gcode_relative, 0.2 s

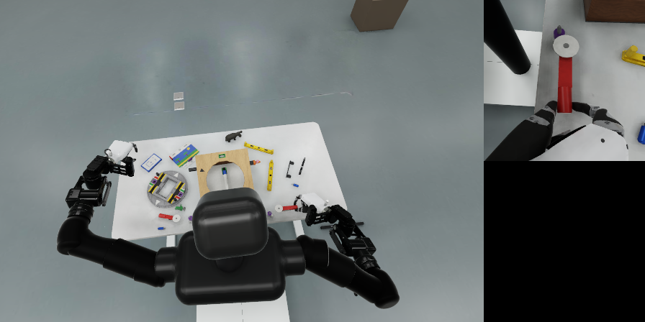R 249 -294 39, 1 62 -78, 100 6 6, 17, tips -3 145 196, -3 166 211, -19 118 166, -41 123 160, -62 131 156. L 511 416 174, 27 -25 -93, 92 -20 32, 30, tips 13 118 202, 14 168 216, 27 115 170, 49 119 164, 70 124 158. Camera -108 -35 1151, 49 -3 -87, -8 -100 -1

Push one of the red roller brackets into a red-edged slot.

T1 G91 G1 X0.0 Y0.0 Z0.0 A0.0 B0.0 C0.0 S0.0
T2 G91 G1 X0.0 Y0.0 Z0.0 A0.0 B0.0 C0.0 S28.9
